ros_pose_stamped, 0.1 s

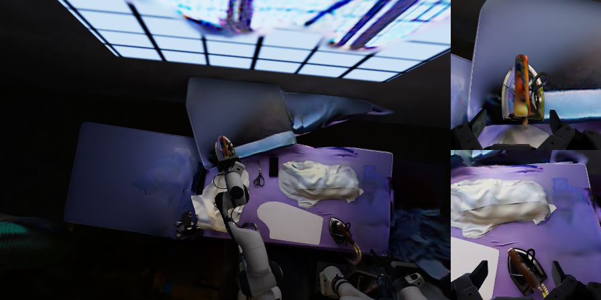R 351 -357 304, 48 2 -88, 1 -100 -2, 89. L 778 584 211, 46 17 -87, 34 -94 0, 89. Camera 771 601 1493, 5 0 -100, 12 -99 0
right_pose: {position: {x: 0.3510, y: -0.3568, z: 0.3042}, orientation: {x: -0.969, y: -0.001, z: -0.246, w: 0.008}}
right_gripper: {position: 0.0892}
left_pose: {position: {x: 0.7779, y: 0.5840, z: 0.2108}, orientation: {x: -0.953, y: -0.167, z: -0.249, w: 0.045}}
left_gripper: {position: 0.0891}

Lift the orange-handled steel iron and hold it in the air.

left_pose: {position: {x: 0.7804, y: 0.5851, z: 0.2068}, orientation: {x: -0.952, y: -0.170, z: -0.249, w: 0.045}}
left_gripper: {position: 0.0622}
